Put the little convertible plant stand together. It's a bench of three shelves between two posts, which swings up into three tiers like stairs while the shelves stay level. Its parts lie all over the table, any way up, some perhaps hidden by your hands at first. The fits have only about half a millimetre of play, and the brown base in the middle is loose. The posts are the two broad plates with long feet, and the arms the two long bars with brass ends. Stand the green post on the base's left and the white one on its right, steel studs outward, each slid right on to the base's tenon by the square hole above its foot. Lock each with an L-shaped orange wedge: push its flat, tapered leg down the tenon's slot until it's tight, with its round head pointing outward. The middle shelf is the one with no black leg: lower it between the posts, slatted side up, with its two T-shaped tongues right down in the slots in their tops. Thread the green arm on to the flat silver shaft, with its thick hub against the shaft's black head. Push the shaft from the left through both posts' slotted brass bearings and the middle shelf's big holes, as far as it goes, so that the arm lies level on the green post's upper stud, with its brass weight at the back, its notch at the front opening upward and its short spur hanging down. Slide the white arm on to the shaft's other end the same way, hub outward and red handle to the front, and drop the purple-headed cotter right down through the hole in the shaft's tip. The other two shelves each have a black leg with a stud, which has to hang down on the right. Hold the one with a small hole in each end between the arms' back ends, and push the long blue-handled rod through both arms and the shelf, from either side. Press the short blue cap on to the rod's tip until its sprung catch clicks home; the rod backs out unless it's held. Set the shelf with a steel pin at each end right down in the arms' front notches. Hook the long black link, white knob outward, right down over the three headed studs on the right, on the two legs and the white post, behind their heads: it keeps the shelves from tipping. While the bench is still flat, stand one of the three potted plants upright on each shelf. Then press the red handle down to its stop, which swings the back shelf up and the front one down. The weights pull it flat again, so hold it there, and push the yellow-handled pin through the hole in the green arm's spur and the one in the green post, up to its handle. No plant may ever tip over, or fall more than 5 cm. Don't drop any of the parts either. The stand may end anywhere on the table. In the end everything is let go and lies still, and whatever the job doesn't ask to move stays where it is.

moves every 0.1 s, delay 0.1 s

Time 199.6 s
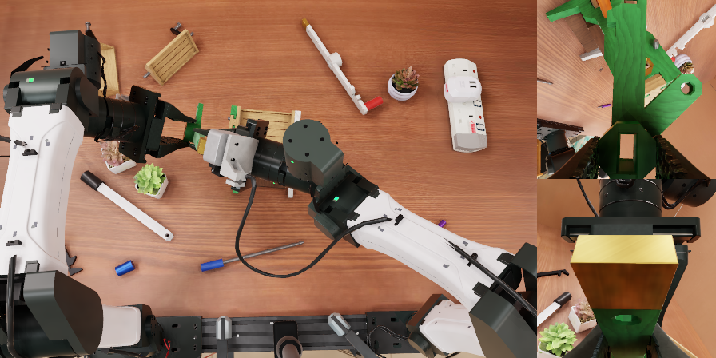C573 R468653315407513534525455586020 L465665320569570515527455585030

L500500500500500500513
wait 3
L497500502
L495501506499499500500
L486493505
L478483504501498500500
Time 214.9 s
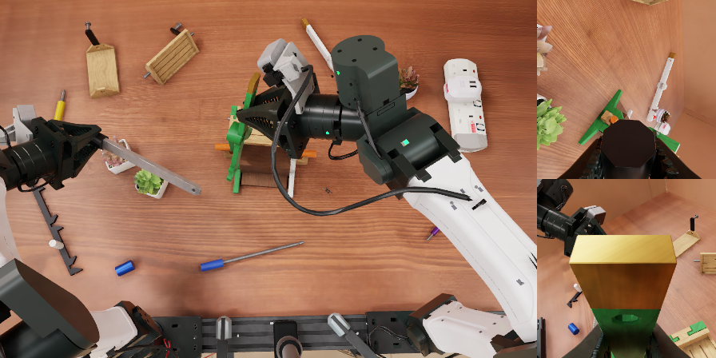C573 R488646317411540522537535586020 L425674324557557560530418549023

R503523471486500502490 L512495499503500488490
R502525469489501501490 L510497500502501491490
R501527466490501501490 L508498501501501494490
R493526475490502500490 L508499501501501494490
R486524484491502499490 L507499501500501494490
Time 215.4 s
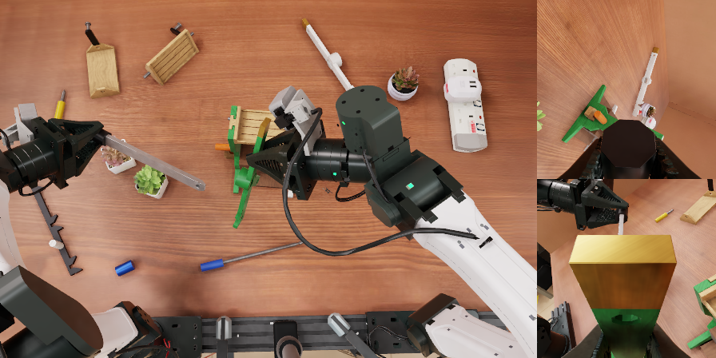C573 R489656305411541518537546580020 L426673324559553561527416547023

R483523490491502499490 L507500500500501494490
R485522494492503498490 L507499500500501494490
R487517500493503498490 L506499500500501494490
R488512504495502498490 L506499500500501494490
R489508507496502499490 L506500500500500495490
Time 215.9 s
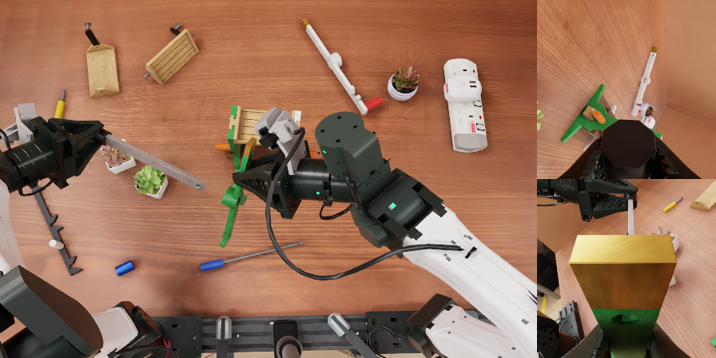C573 R484660302411542517539550577020 L427672324560551562526415546023

R488504507 L504502500500500496490
R488500507498500500490 L503503500
R487497507 L503504499
R486492508501500502490 L502504499
R488490507 L501504499
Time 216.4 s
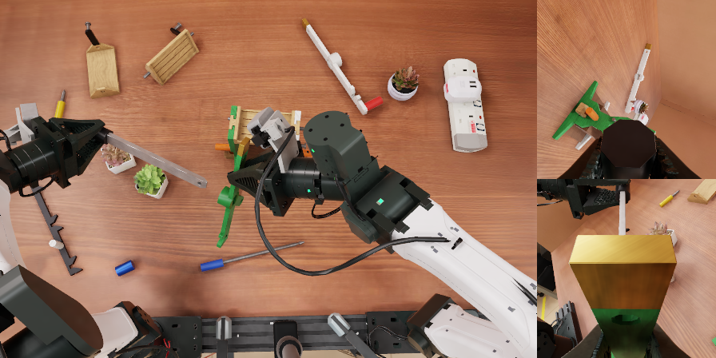C573 R481662303411543517540551576020 L428672324561549562522414546023

R491492506 L501502500
R492494505
R492495505
R492494505
R495496503
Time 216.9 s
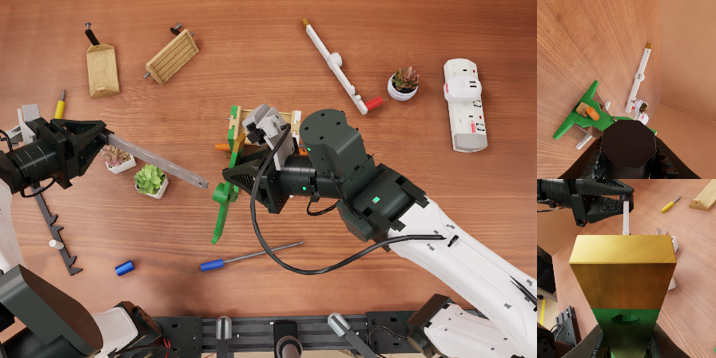C573 R480661304411542518539551577020 L428672324562549562522414546023

R497497501
R498499500
hold
hold
hold
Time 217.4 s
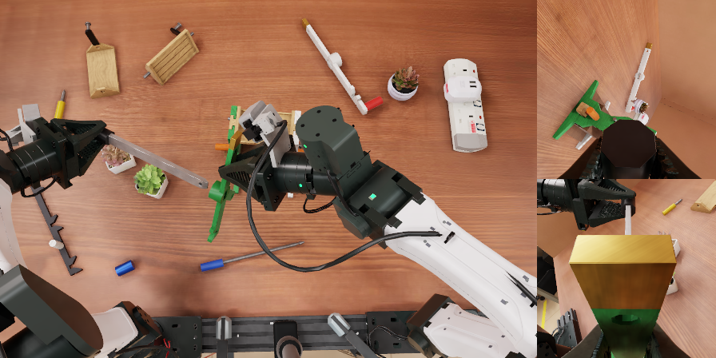C573 R479660304411542518539551576020 L428672324562549562522414546023

hold
R498499502
R493498504501499499490
R491498504
R494499502
R499501500
hold
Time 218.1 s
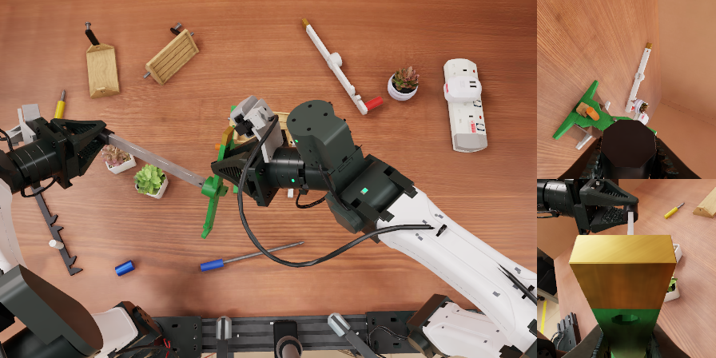C573 R476659306411541517538551577020 L428672324562549562522414546023

hold
R501502500
hold
hold
hold
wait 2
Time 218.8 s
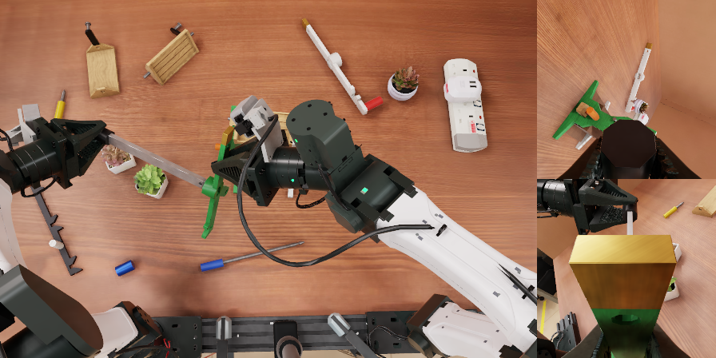C573 R476659306411542517539551577020 L428672324562549562522414546023

hold
hold
hold
R497500501
R495501503
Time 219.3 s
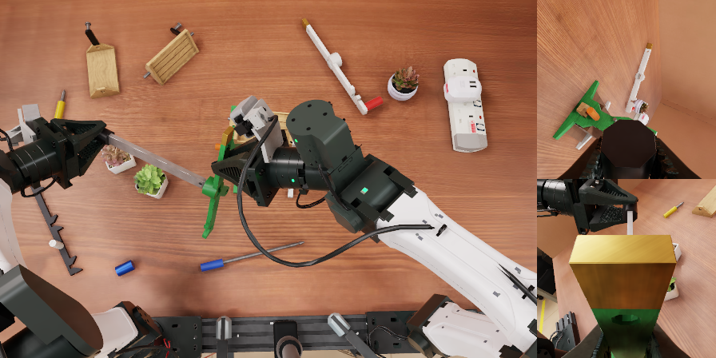C573 R476659306411542517539550577020 L428672324561549562522414546023

R495500502
R494500502
R493498502
R494498503
R493498503
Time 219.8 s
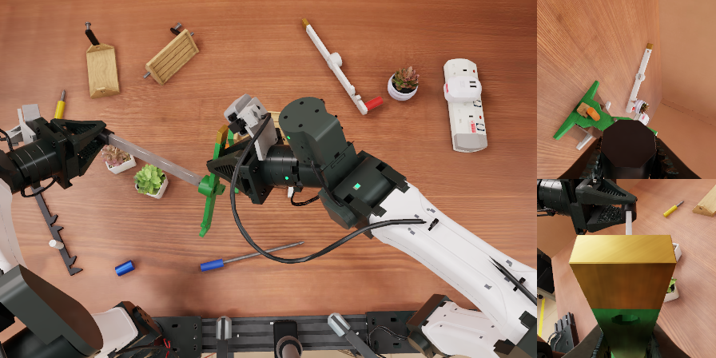C573 R474660307411543517539550577020 L428672324561549562523414546023

R492498504
R494498503
R492497504
R491495504 L501499499
R491495504 L502499499
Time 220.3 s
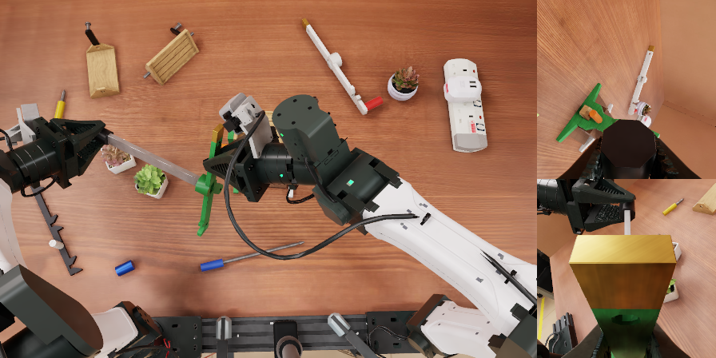C573 R472662308412544516539551577020 L427673325560551562525415546023

R500500500500500500490 L502498499
R500500500 L504498499499501497490
L504497499500501497490
L503497500500500497490
L503497500500500497490
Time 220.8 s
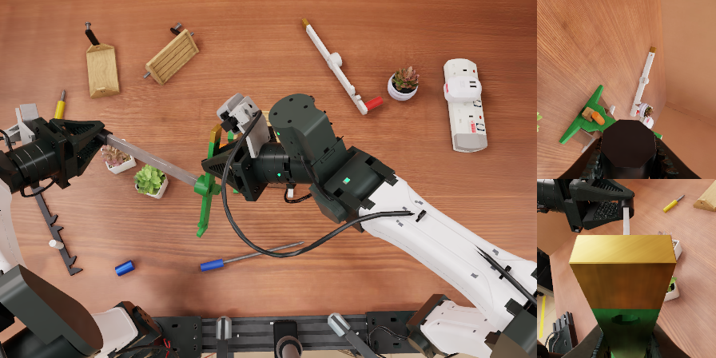C573 R472662307412545515539551576020 L427673324560551562525415546023

L503497500500500497490
R503499500501501502490 L502498500500500498490
R506499500502502504490 L501499500500500499490
R508500499503502505490 L500500500500500500490
R508500499502502504490
R507500499
R506501500
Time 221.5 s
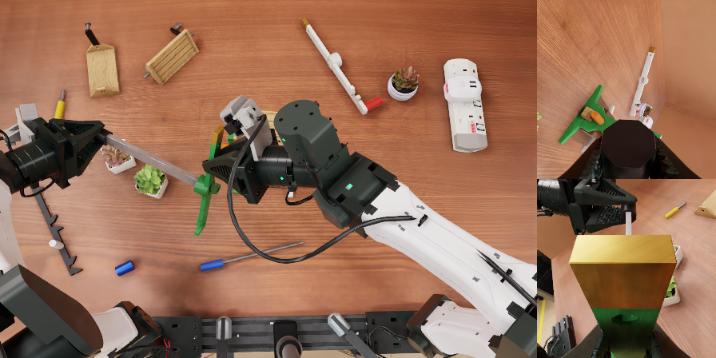C573 R473662307410541517538550578020 L427673324560551562525414545023

R506501500
R506501500
R506501500
R506501500
R505501499
R503502499
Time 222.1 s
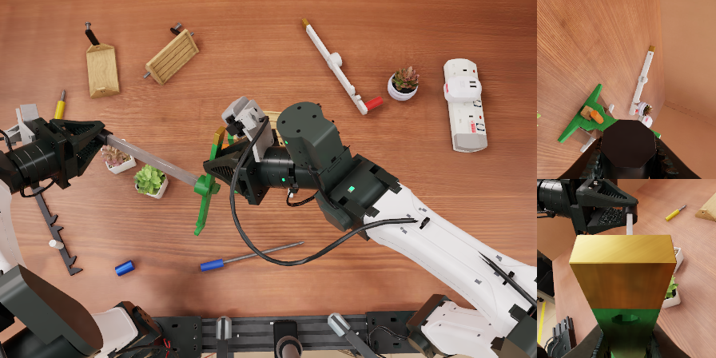C573 R473661307410540517537550578020 L427673324560550562524414546023

R502503499 L498501501
R502503500 L498501501
R502503500 L498501501
R501503500 L498501500
R501502500 L498501500
R501502500 L498501500
R501502500 L498501500
R501502500 L498501500
R501502500 L498501500
R501502500 L498501500
L498501500
L498501500
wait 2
R500501500
R499501499499500499490
R499501499
R499500499
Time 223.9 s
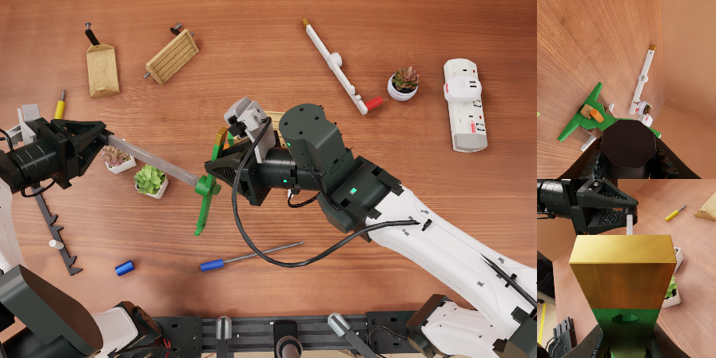C573 R473662307410540518538551578020 L427673324560551561525415546023

R498500498
R498499499
R498499499
R498499499
R498498499
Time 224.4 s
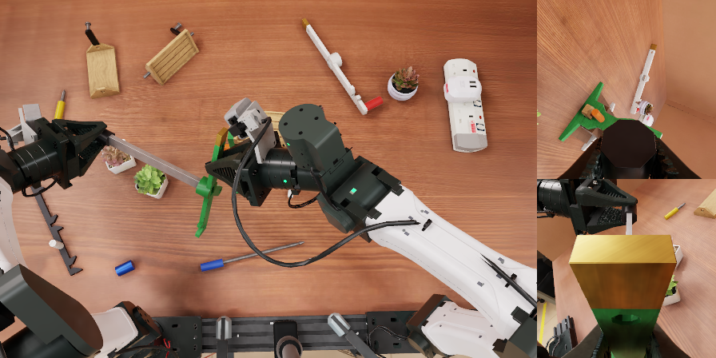C573 R474662306410540518538551577020 L428673324560551561525415546023

R498498500
R499498501
R499498501
R499498501
R499498501
R499498501
R499498501
R499498501
R499498501
R499498501
R499498501
R499498501
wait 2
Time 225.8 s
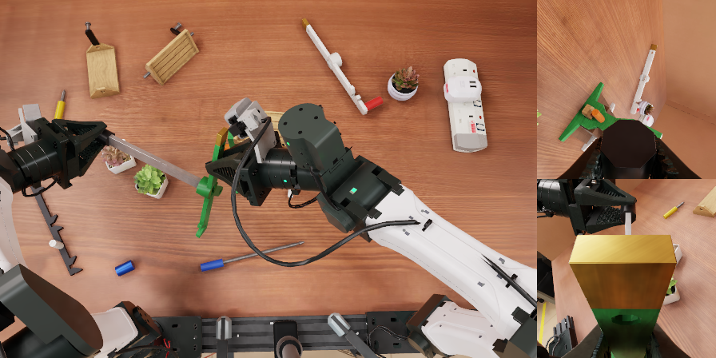C573 R473662307410541518539551577020 L427673324560551562525415546024

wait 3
R497500502
R494501503
R495501502
R493500502 L502500499
R491500503 L503499499
R491499504 L503499499
R491499504 L503499500
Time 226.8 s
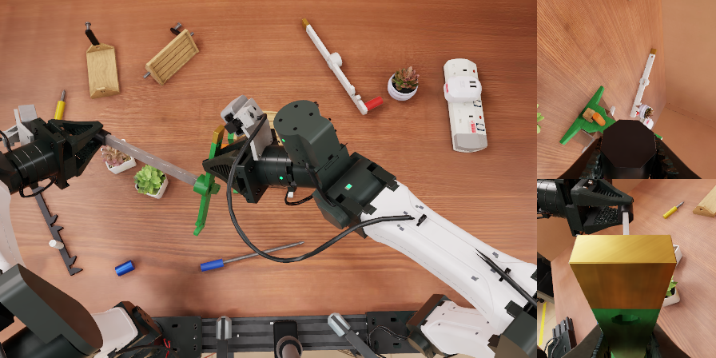C573 R472663308411542517539552576020 L426673324558552563525415546023

R489497504 L504498500
R500500500500500500490 L505498499
R500500500 L507497499
L507497499501502498490
L507497499
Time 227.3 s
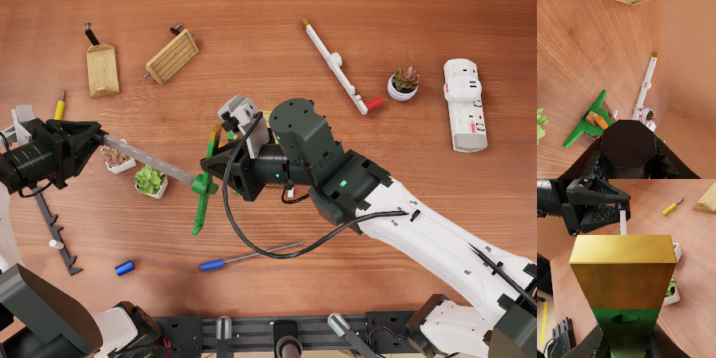C573 R471664308411542517539553576020 L425674324557552563526415546023

R503499499502500502490 L504498500500501499490
R505499498502499504490 L501499500500500500490
R506500498503499504490 L499500500
R505500496502499504490
R504499496501499502490
R504499496
R504499497
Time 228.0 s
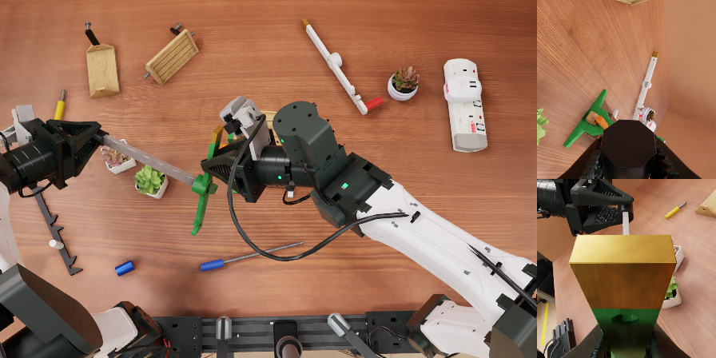C573 R472664308410540516537552577020 L425674324558552563526415546023

R504499497
R503500497
R502501498
R502503499 L498501501
R502503499 L498501501
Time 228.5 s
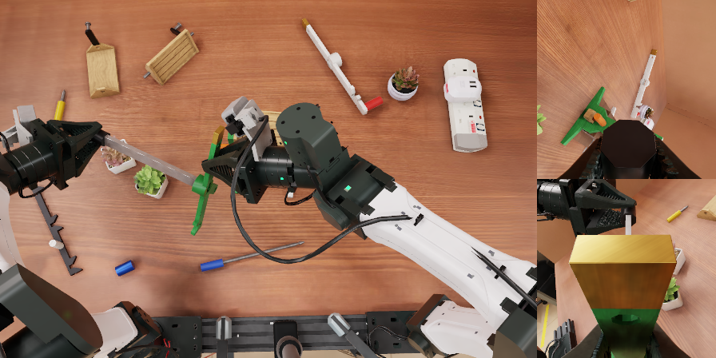C573 R472663308409538517536552578020 L426673324559551562525415546023

R502504499 L497501501
R501503499 L497501500
R501503500 L497501500
R501503500 L497501500
R501503500 L497501500
R501503500 L497501500
R501503500 L497501500
R501502500 L498501501
R501502500
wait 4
R499501499
R498501498499500498490
R497501497499500497490
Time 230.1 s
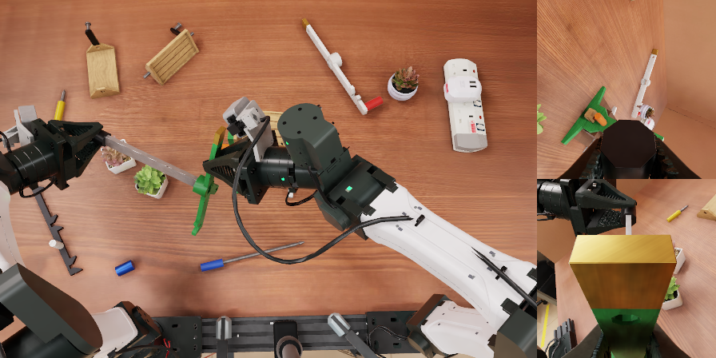C573 R472663307409538517536552577020 L426674324559552562526415547023

R497500498
R496497499 L498499500
R496497499 L498499500
R496497499 L498499500
R496497499 L498499500
R496497499 L498499500
R496497499 L498499500
R496497499 L498499500
R496497499 L498499500
R495498500 L498499500
R494500502500500500490 L498499500
R492500503 L498499500
R489501504 L498499500
R489501504 L498499500
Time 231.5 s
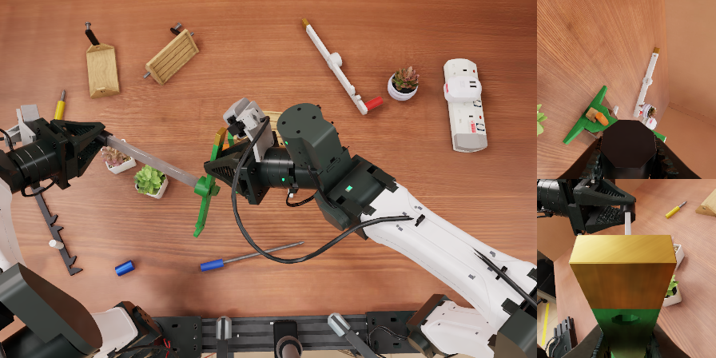C573 R472664308410540517537553577020 L426674324559552562527416546023

R488500505 L498499499
R486498506
R487498506
R489498505 L502498499
R490497504 L504498500
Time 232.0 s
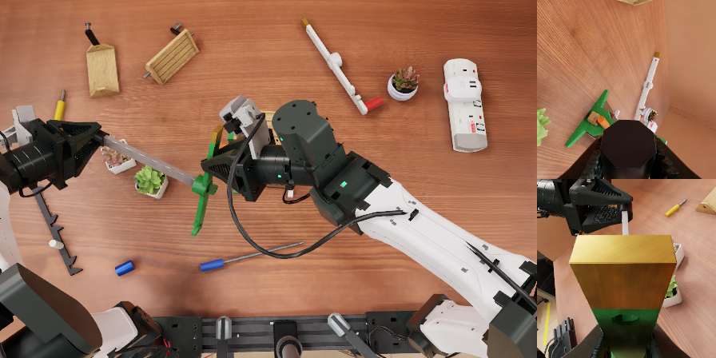C573 R471665308410540516537553576020 L425674324557553563527416547023

R490497504 L504498500
R490497504 L504498500
R490497504 L504498500
R491496504 L504497500
R494495502 L504497500
R495495501 L505498500
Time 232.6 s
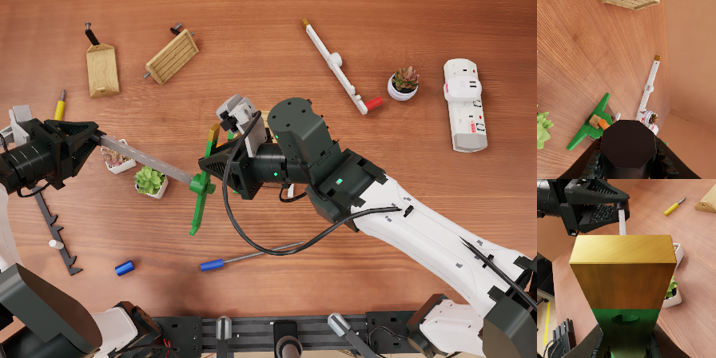C573 R470665309410541516538554575020 L423674325556554563527416547023

R496495501 L506499499
R496496501 L506498499
R498497500501500502490 L504499499
R500498499 L503499500500500499490
R503500498502499503490 L501499500
R506501497502499503490 L500500500500500500490
R506502496501499503490
R506501496
R506500496
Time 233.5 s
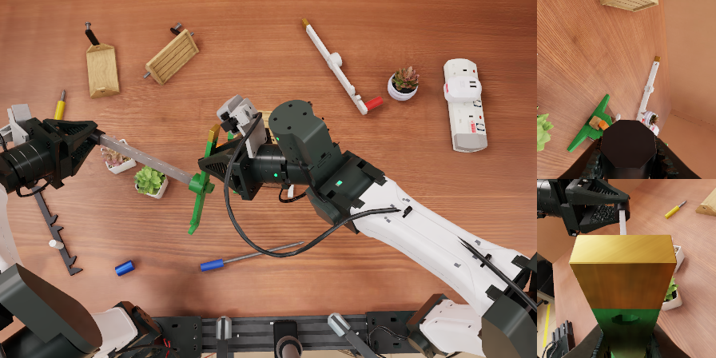C573 R470666309409539516537554576020 L423674325555554564528416546023

R506500496
R506500496
R505500496
R503501496
R502503497
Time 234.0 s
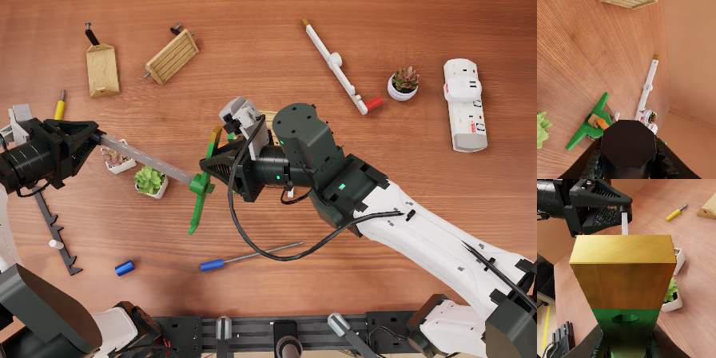C573 R471665308409538517536553577020 L424674325556553563527416546023

R501503497 L498502500
R501503498 L498501500
R501503498 L498502500
R501503498 L498501500
R500503498 L498502499
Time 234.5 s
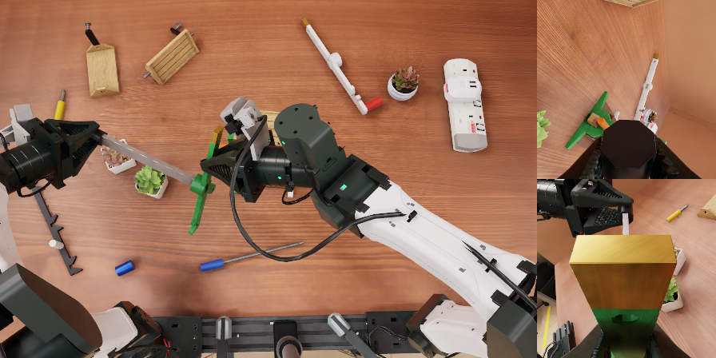C573 R471665308409537517536553577020 L424674325557553563527416546023

R500503498 L498502500
R500503498 L498501500
R500503498 L498501500
R500502499 L498501500
R500502499
R500502499
R500502499
R500502499
R500502499
hold
hold
R500501500
R500500500499499500490 L500500500
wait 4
R496499501
R494499502
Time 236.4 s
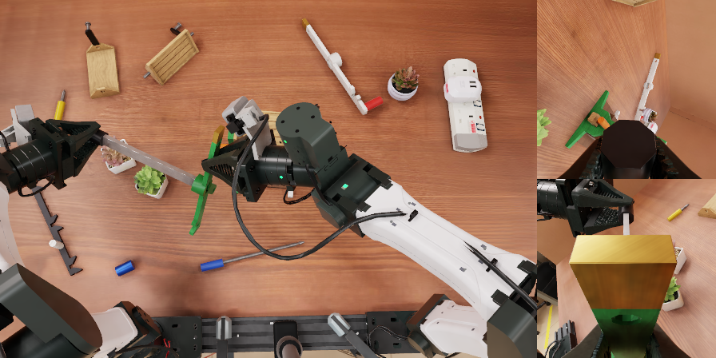C573 R472665308409537516535554576020 L424674324557554563527416547023

R492499504
R489498505500499501490
R490497504
R489495505 L502497500
R487493506 L503496500
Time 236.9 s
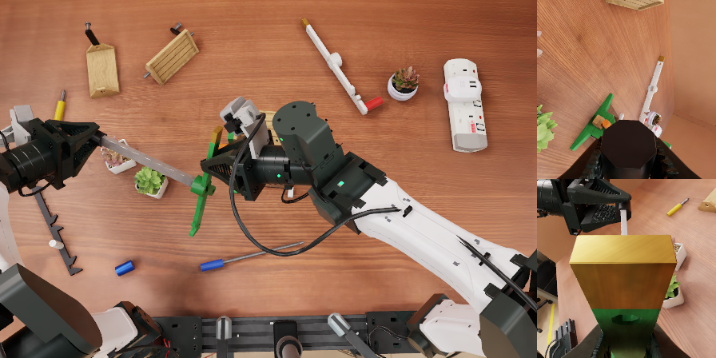C573 R471667309409539514535556575020 L423675324555556563529417548023

R488492505 L503496500501501497490
R500500500500500500490 L504496500501501497490
R500500500 L504496501502501497490
L504496500502501497490
L504496500501501497490
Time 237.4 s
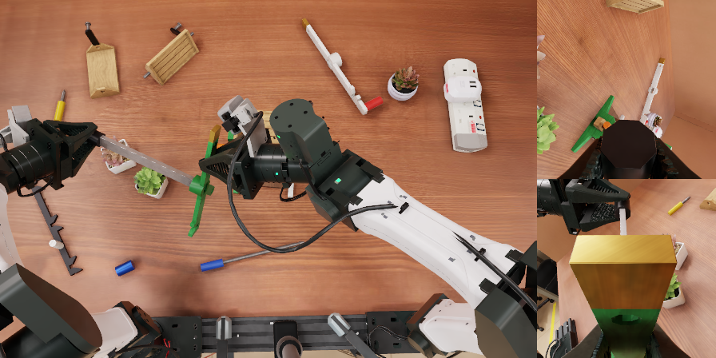C573 R470667309409539513535556575020 L423675324554555563529417548023

L504497500
R500500500502501502490 L501498500501500499490
R501500499503501503490 L498500500500499500490
R501501499502501503490 L499501500
hold
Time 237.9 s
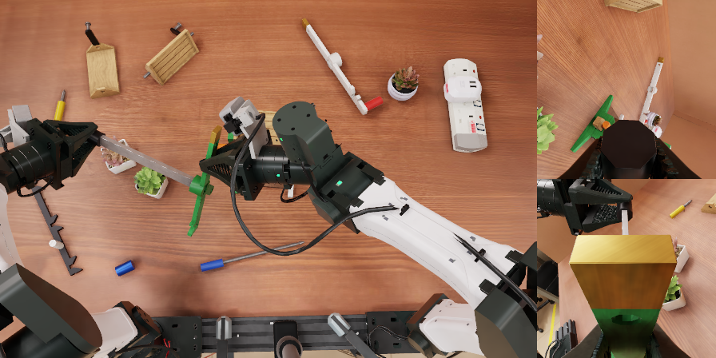C573 R470667309408536514533555577020 L423675325555555563529417547023

hold
hold
hold
hold
hold
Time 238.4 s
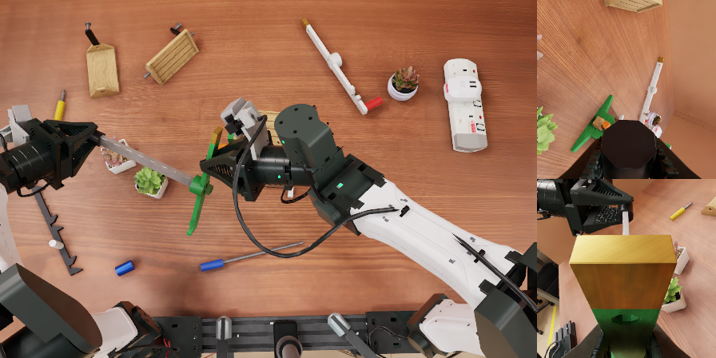C573 R470667309408535515533555576020 L423675324555555563529417547023

hold
hold
hold
hold
R496499500501499500490
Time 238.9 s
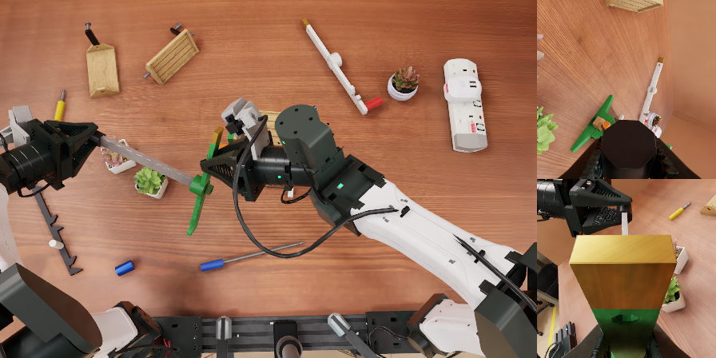C573 R471667309408535515534556576020 L423675324555555563529417548023

R493499500
R493499501
R490498502501498500490
R488498502
R485498503
R483496504502498500490
R485495503502498500490
R487494502502498501490 L503498500
R488494501503498501490 L504498500
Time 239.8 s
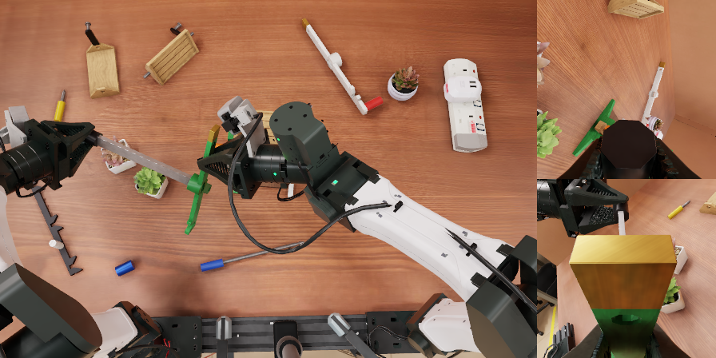C573 R469668310408536515534556575020 L421675325553556564529417548023

R488494501503498501490 L504498500
R488494501503498501490 L504498500
R488494501503498501490 L504498500
R488494501503498501490 L504498500
R488494501503498501490 L504498500
R491495500502498501490 L503498500
R494496500502498501490 L503499500
R497497499502498501490 L502499500500501500490
R499499499502498501490 L501499500
R502500498502498501490 L500500500
R503500498 L500500500500500500490
R502500498
R502500499
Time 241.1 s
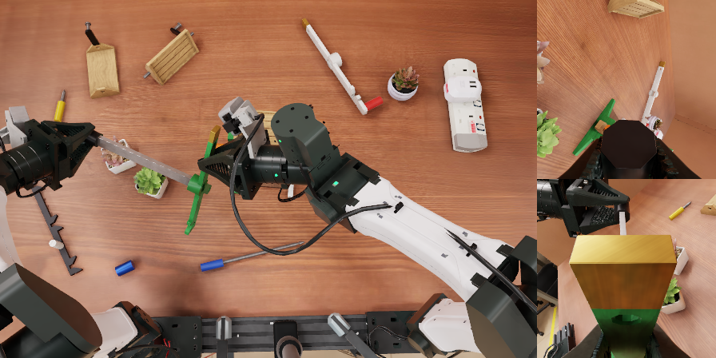C573 R469669310408535515533556576020 L422675324553556564529417548023

hold
hold
hold
hold
hold
hold
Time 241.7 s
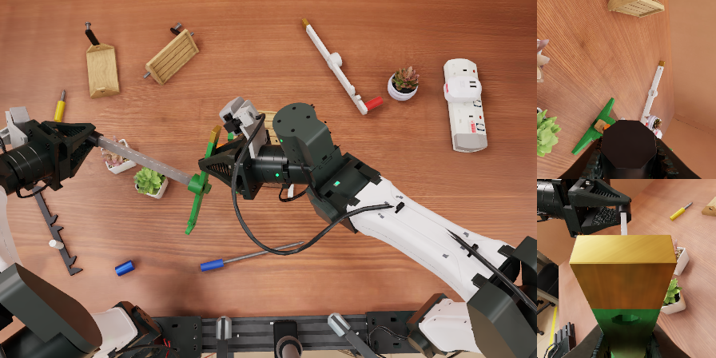C573 R470668310407535514533556576020 L422675324553556564528417548023

hold
R500501500501498500490
R500502502 L500500500
R500502501
R499502501
R499503502
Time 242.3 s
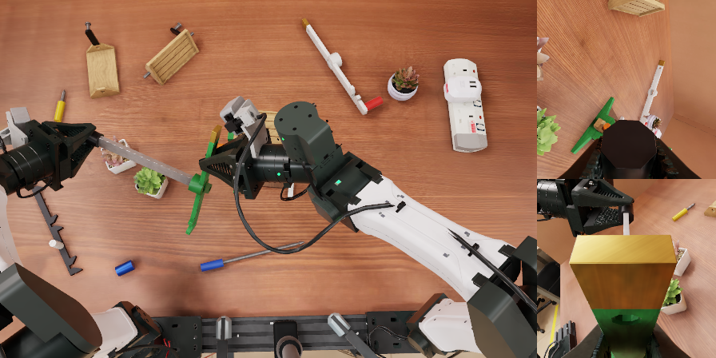C573 R470668310407534513531555577020 L422675324554556564528417549023

R499503502
R499503502
R499503501
R499503501
R499502501
R496501502
R494500502
R491500503
R490498504500499500490
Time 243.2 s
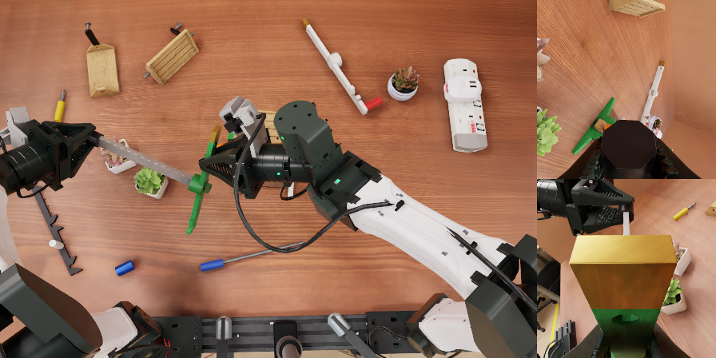C573 R469668310407534512531556577020 L422675324553556564529418549023

R488497505
R487495505 L502499499
R488493504 L502498499
R490491503 L504497499501501497490
R491490502 L505497500501501496490
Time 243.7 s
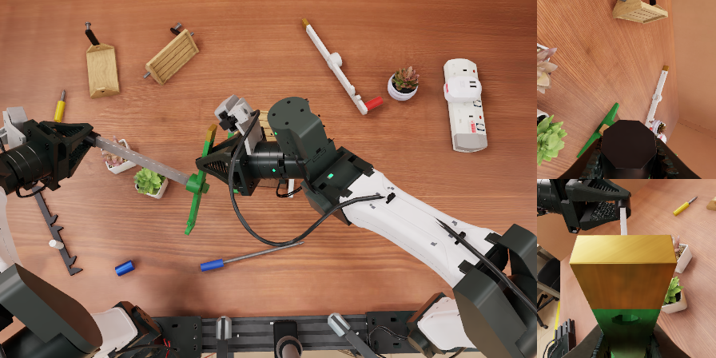C573 R468670311407536510530557576020 L420676325551558564531418549023

R491490502 L505497500501501496490
R491490502 L505497500501501496490
R491490503 L505497500501501496490
R491490503 L505497500501501496490
R491490502 L505497500501501496490
R494492501502500502490 L504498500501501497490
R497494501502500502490 L503498500
R499496500502500502490 L502498500500500498490
R501498499502500503490 L502499500
R503500498501501503490 L501500500500500499490
R504502497 L500500500
R504501498
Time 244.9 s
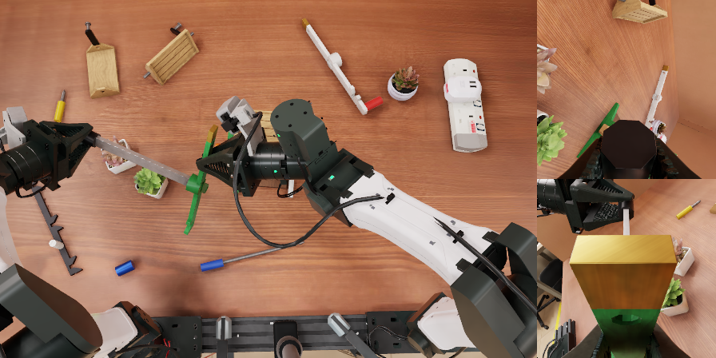C573 R468671310406532510527556578020 L420676325551557564531418549023

R504500498
R503500499
R503501500
R503501499
R503501499
R503501500
R503501500
R502501500499501501490 L500500500500500500490
R501501501500501502490
hold
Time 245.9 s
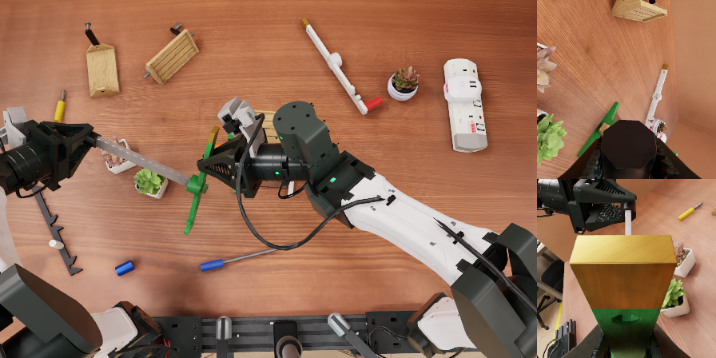C573 R468670310405531510526556579020 L421676324551557564531418548023

R500502501
R500502501
R500502501
R500502501
R500502501
hold
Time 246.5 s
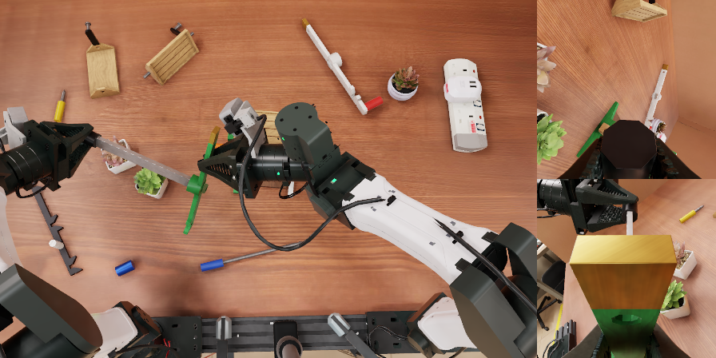C573 R469670310405530510526556579020 L421676324551557564531418549023

hold
R497501501
R494500501499500500490
R494499501
R491499503
R489497503
R487496504
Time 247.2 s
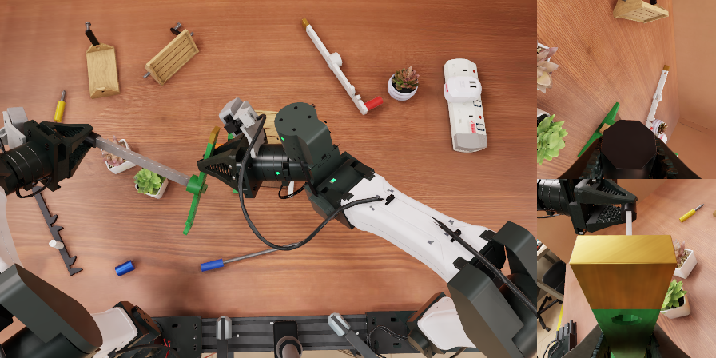C573 R468671311405530509526557578020 L420676325550558564532419549023

R485494505
R487493504 L502498500
R488492502 L504498500
R489491501 L505498500
R490491502 L505498500
